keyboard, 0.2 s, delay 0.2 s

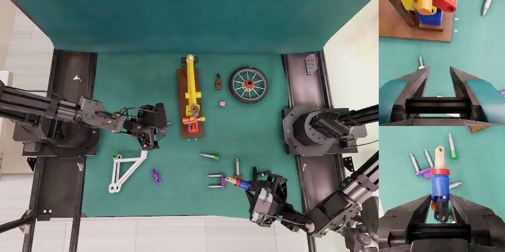R 211 658 -55, -41 84 36, 33 -23 92, 27. L -84 706 144, 55 83 6, 14 -2 -99, 30. Camera 793, 2 97 22, 100 -2 0

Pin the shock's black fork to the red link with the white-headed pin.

R> x27 L> a7 f4 w6 q2 j1 x1
